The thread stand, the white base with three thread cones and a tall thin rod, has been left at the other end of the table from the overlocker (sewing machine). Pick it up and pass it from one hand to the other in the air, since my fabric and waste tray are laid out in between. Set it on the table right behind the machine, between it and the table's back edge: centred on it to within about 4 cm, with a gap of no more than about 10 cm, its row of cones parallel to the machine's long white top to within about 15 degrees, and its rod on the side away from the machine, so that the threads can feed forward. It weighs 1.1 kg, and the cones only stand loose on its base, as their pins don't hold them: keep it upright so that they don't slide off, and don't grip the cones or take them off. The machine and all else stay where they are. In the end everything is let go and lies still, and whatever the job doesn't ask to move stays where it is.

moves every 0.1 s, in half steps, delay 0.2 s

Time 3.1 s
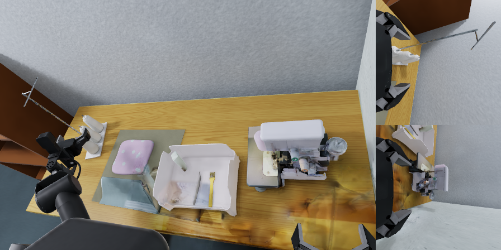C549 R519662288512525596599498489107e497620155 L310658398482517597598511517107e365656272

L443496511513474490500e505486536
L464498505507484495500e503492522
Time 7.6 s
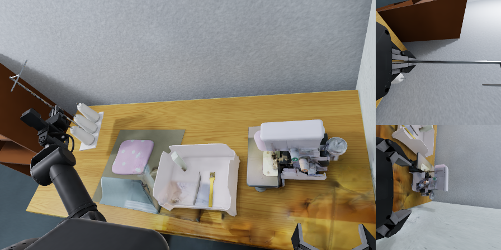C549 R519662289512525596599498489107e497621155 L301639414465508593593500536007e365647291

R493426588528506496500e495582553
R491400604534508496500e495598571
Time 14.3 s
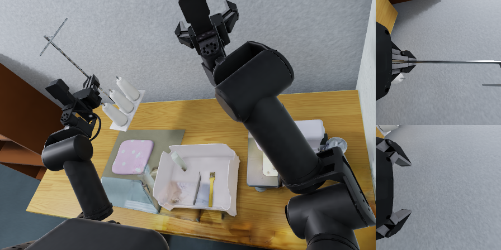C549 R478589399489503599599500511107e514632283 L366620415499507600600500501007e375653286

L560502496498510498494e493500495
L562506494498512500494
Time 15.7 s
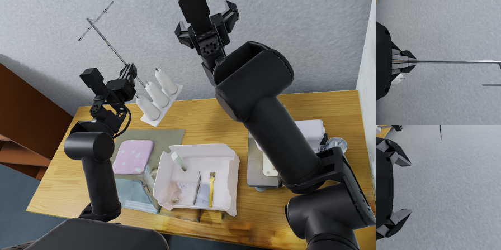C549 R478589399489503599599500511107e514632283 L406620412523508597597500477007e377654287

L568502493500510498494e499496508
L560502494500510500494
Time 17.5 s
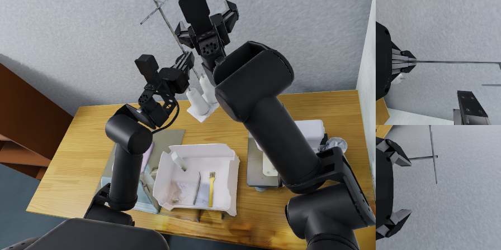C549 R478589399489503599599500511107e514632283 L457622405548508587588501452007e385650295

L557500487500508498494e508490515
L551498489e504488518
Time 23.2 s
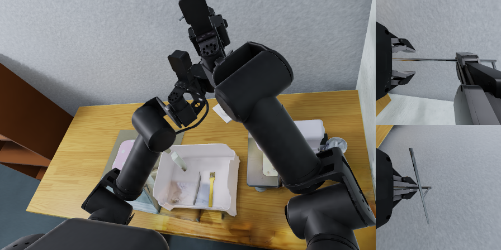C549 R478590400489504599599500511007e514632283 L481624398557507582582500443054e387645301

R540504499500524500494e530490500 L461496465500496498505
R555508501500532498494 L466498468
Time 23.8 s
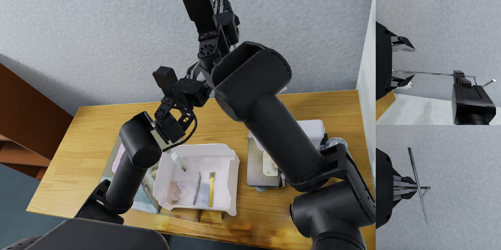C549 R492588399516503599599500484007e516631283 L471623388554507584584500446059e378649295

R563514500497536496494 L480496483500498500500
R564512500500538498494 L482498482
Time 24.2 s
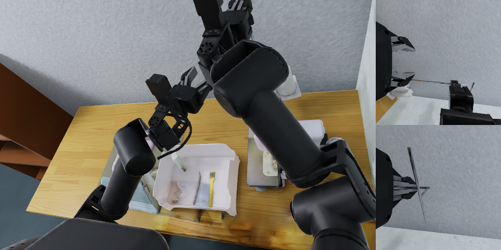C549 R506590398542503591591500458007e517630284 L467623384553507585585500447059e374650292

R554554495498528500494e530496496 L491498493
R544562496496520497494 L496496499
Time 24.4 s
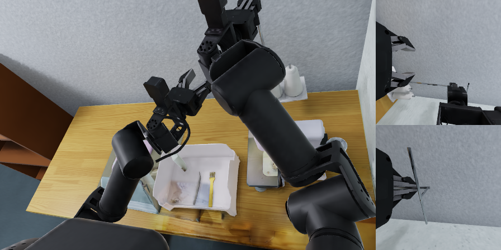C549 R512592398554503584584501446007e516629285 L465623383552507585585500448062e373650291

R531568492496514497494 L500496498
R521572493496508497494 L500496498
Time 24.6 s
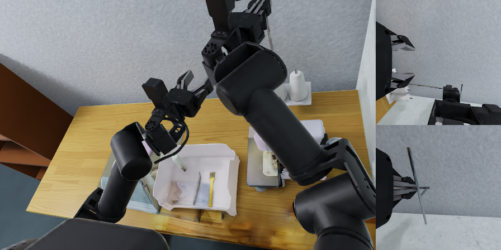C549 R517596397561503579579502439007e518629284 L465623382552507585585500448064e372650290

R514560496496504499494e520510485
R510550497e523504491
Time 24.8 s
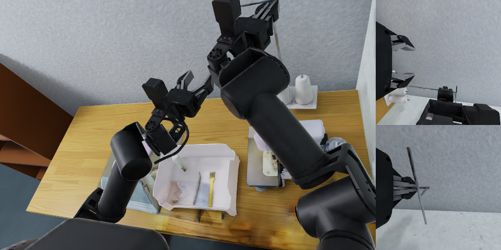C549 R520602396565503576576502435007e519631283 L464623382552507585585500448064e372650290

R508540497497502496494
R508534497
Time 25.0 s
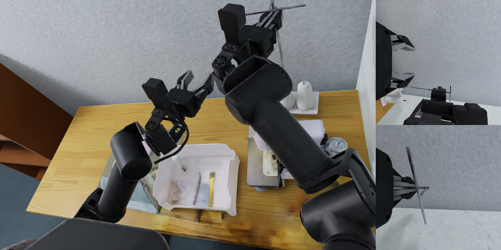C549 R522607396565504576576502435007e521632281 L465623382552507585585500448064e372650290

R506538499496502497494
R506534499496502497494
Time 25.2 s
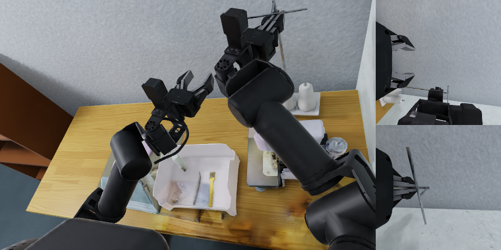C549 R522609395566503575575502434007e522632281 L464623382552507585585500448064e372650290

R504524499
R502522500e514494500
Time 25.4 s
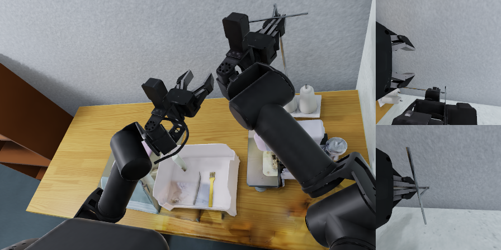C549 R523612395566503575575501434007e522633280 L464623382552507585585500448064e372650290

R502522500e514492500
R504518499
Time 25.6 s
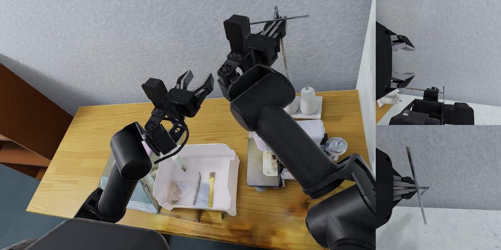C549 R523613395566504575575501434007e522633280 L464623382552507585585500448064e372650290

R504514499
R502516500
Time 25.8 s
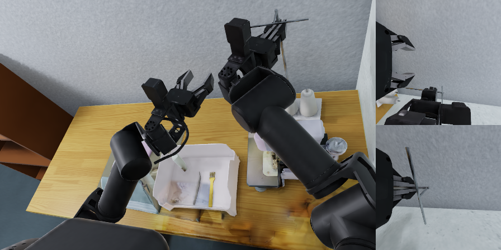C549 R523615395566504575575501434007e524633279 L464623382552507585585500448064e372650290

R502518500
R502516500
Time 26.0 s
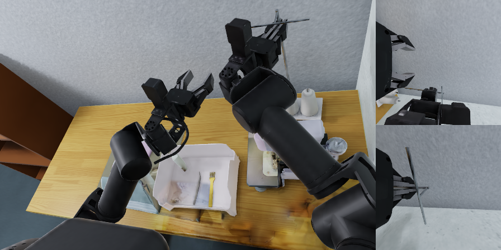C549 R523615395566503575575501433007e524633279 L464623382552507585585500448064e372650290

R502512500
R502510500
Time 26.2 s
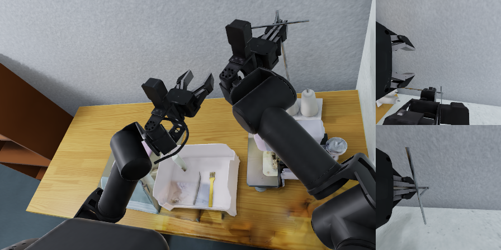C549 R523616395566504575575501434007e524633279 L464623382552507585585500448064e372650290

R502510500
R502508500
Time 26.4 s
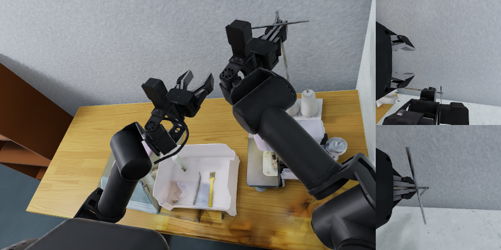C549 R523616395566504575575501433007e524633279 L464623382552507585585500448064e372650290

R502506500
hold
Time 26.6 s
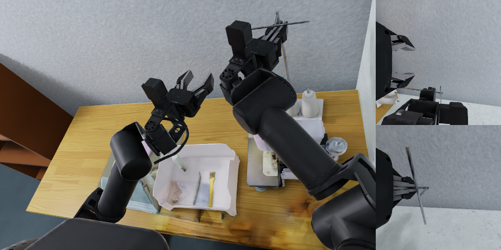C549 R523617395567504575575500433007e524633279 L464623382552507585585500448064e372650290

hold
hold
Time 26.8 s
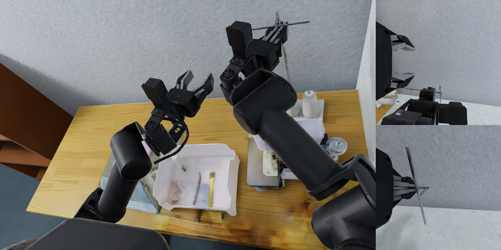C549 R523617395567504575575499433007e524634279 L464623382552507585585500448064e372650290

hold
R500506500
R500512500500496500494
R498514500
R500512500500496502494
R498512500
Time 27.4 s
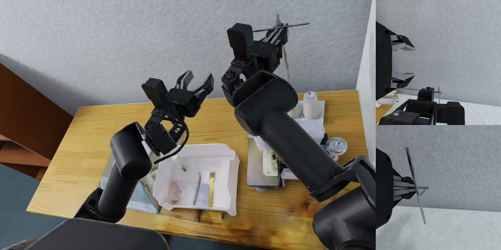C549 R524619395566504575575499434007e524634278 L464623382552507585585500448064e372650290

R498512498500496502494
R498512498e514496498
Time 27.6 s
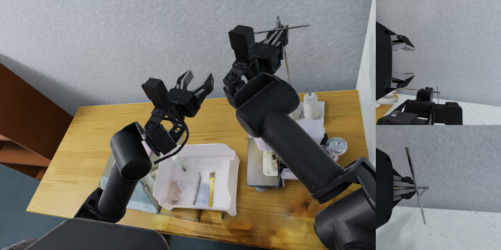C549 R523620395565504576576499435007e525635278 L464623382552507585586500448064e372650290

R498512500e514494500
R498514500
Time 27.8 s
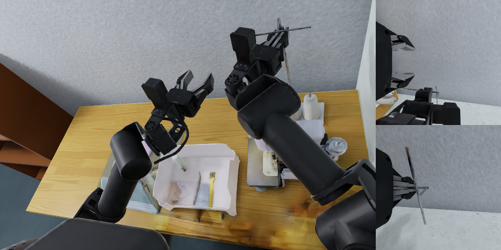C549 R524621395564504577577500436007e526635277 L464623382552507585586500448064e372650290

R500500500
R500500500500500500494
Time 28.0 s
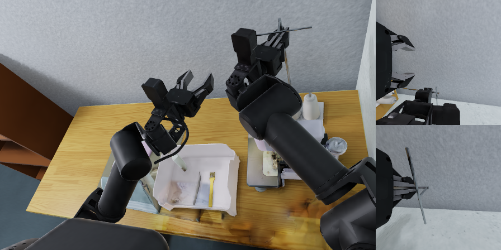C549 R524621395564503577577500436007e527634277 L464623382552507585586500448064e372650290

hold
hold
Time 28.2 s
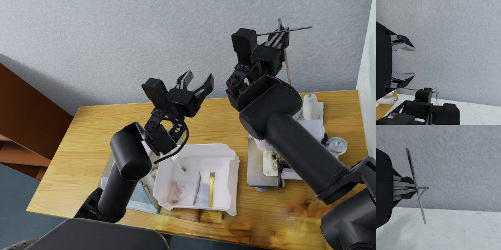C549 R524621395564503577577500436007e527634277 L464623382552507585586500448064e372650290

hold
hold
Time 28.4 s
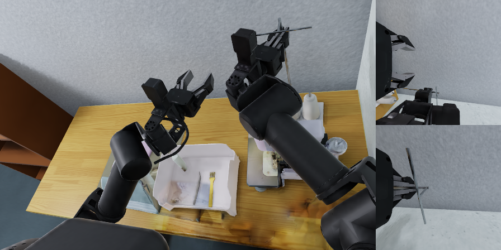C549 R524621395564503577577500436007e527634277 L464623382552507585586500448064e372650290

R500502500500500500540
R500502500500500500540
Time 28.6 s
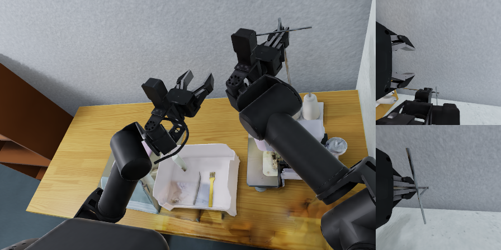C549 R524621395564503577577500436007e527634277 L464623382552507585586500448064e372650290

R498508500498500500537
R498510500498500500518
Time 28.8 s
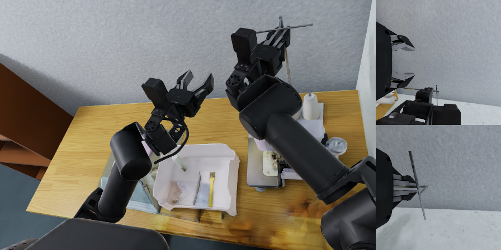C549 R524620395564502577577501436023e527634277 L464623382552507585586500448064e372650290

R500508500498500500506
R502508500
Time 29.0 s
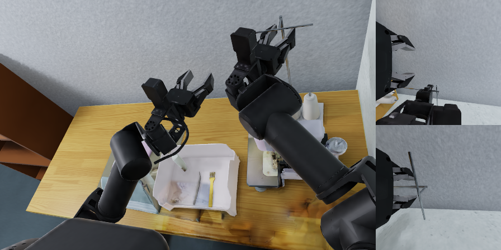C549 R524620395564502577577501436046e527634277 L464623382552507585586500448064e372650290

R500506500
R500506500
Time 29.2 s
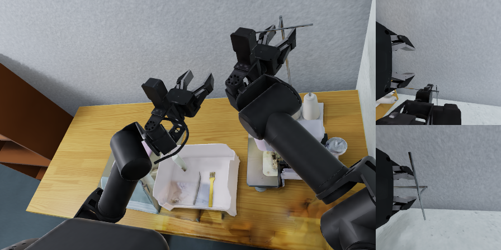C549 R524620395564502577577501436049e527634277 L464623382552507585586500448064e372650290

hold
hold
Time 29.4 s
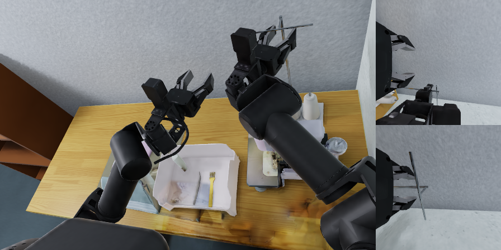C549 R524621395564502577577501436049e527634277 L464623382552507585586500448064e372650290

hold
hold
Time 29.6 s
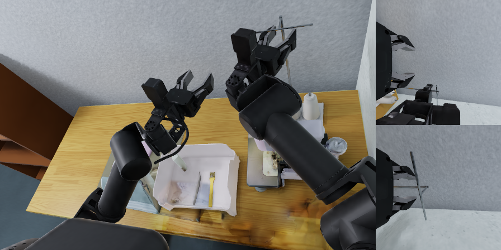C549 R524621395564503577577501436049e527634277 L464623382552507585586500448064e372650290

hold
R487502492e495508495
R460504471500496500500e480530483
R435502448500494500500e461554465
R440500429e451564452
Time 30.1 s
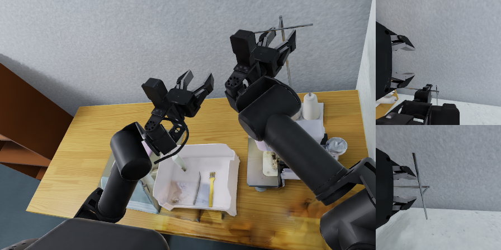C549 R522621394564502577577500436049e526636276 L464623382552507585586500448064e372650290

R464498426501502504500e453558452
R489498445501506504500e467538464
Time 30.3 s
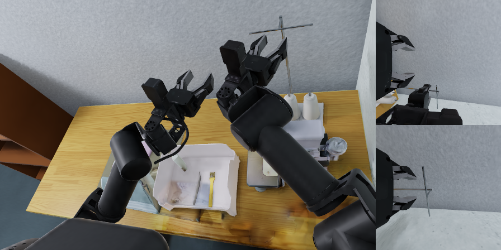C549 R515621388562502578578499438049e522641273 L464623382552507585586500448064e372650290

R499500476e484516484
R501498494
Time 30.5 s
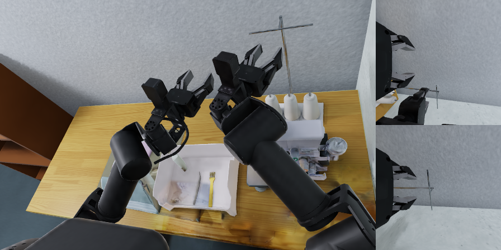C549 R512621381563502578578499437049e518646268 L464623382552507585586500448064e372650290

R502496500
R500496500
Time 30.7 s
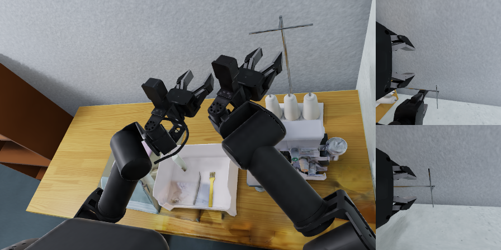C549 R512621380564503577577500436049e516647267 L464623382552507585586500448064e372650290

R502496500
R502496500
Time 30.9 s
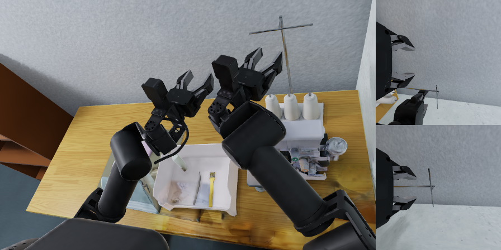C549 R512621380564503577577500436049e516647267 L464623382552507585586500448064e372650290

hold
hold
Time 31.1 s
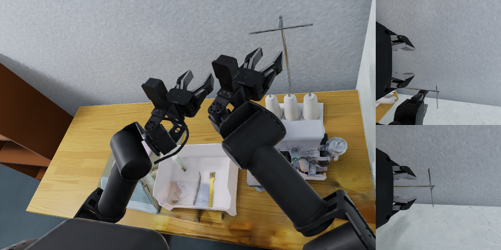C549 R512621380564503577577500436049e516647267 L464623382552507585586500448064e372650290

hold
hold
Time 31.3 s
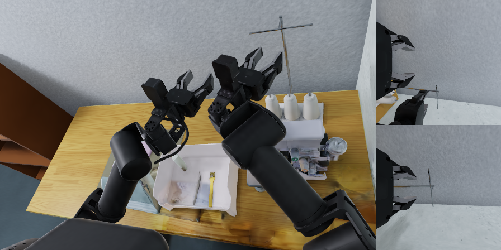C549 R512621380564503577577500436049e516647267 L464623382552507585586500448064e372650290

hold
hold
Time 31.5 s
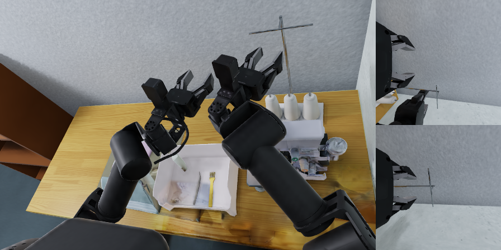C549 R512621379564503577577500436049e516647267 L464623382552507585586500448064e372650290

hold
hold
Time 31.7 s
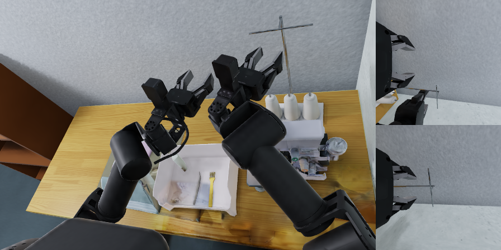C549 R512621379564503577577500436049e516647267 L464623382552507585586500448064e372650290

hold
hold
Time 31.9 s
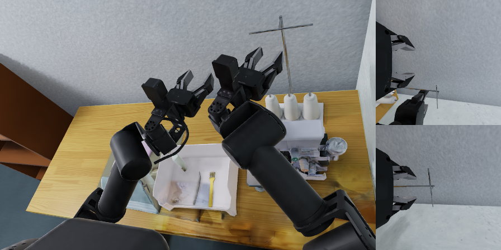C549 R512621379564503577577500436049e516647267 L464623382552507585586500448064e372650290

done
